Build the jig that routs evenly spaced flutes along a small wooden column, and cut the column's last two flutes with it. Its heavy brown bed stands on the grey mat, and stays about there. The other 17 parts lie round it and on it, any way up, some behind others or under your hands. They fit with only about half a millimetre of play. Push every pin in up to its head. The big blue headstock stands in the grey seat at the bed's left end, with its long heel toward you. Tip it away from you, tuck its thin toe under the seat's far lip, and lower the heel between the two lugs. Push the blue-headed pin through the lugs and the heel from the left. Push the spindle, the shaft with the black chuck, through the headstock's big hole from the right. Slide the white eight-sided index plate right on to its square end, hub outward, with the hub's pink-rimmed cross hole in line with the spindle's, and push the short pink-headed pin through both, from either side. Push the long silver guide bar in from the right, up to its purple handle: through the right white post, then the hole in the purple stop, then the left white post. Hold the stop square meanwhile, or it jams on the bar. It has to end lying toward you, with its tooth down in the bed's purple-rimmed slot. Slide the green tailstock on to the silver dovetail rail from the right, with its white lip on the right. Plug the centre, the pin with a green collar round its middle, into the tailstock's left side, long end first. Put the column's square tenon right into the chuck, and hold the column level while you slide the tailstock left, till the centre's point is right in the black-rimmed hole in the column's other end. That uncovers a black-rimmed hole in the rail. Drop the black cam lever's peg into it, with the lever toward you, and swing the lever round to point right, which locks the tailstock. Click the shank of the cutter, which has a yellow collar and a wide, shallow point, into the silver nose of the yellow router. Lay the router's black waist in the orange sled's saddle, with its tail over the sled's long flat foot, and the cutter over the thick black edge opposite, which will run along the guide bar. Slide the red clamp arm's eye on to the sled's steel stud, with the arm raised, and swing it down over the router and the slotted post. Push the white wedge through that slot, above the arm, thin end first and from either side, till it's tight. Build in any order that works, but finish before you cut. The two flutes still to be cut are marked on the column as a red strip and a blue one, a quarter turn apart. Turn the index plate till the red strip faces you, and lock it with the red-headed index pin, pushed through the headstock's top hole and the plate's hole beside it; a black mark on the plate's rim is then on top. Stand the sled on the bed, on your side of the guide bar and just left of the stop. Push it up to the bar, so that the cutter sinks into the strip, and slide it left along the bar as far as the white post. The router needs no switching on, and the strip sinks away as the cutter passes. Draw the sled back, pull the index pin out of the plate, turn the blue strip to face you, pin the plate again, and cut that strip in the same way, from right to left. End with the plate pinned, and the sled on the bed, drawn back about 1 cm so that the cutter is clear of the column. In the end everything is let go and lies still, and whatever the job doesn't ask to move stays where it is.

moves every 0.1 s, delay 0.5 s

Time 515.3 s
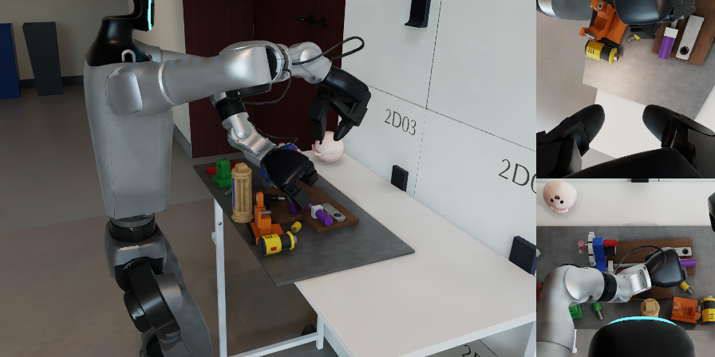C524 R528576468482597485578524557034e490535425 L515624492533592520545503411013e469560523

R500500500500500500505 L502499500501500499508
R500500500500500500505 L502499500501500499508
R500500500500500500505 L502487500501500499508
R500500500500500500505 L502475500501500499507
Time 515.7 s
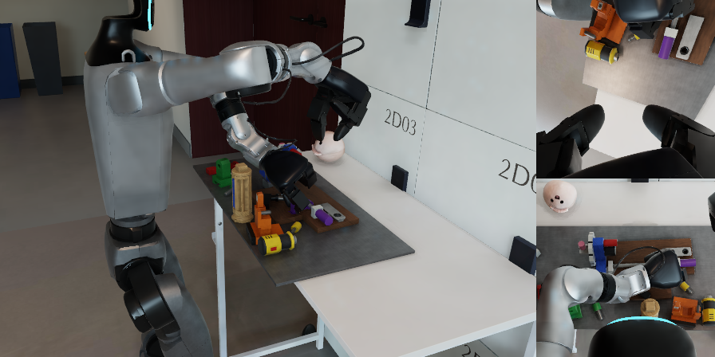C524 R528576468482597485578524557034e490535425 L514625492531593519545503410027e468561523

R500500500500500500505 L500466504498497498507
R500500500500500500505 L501462508496494496506
R500500500500500500505 L497467519495488496506
R500500500500500500505 L494470524493485496505
R500500500500500500505 L496478515494489496505
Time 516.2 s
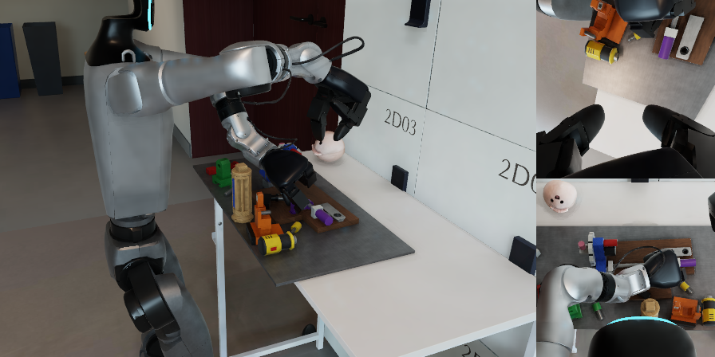C524 R528576468482597485578524557034e490535425 L513624493529593520545505411030e468559524

R500500500500500500505 L497477516494489496505
R500500500500500500505 L497474520494487495505
R500500500500500500505 L499477518495489495500
R500500500500500500505 L497477516494489495505
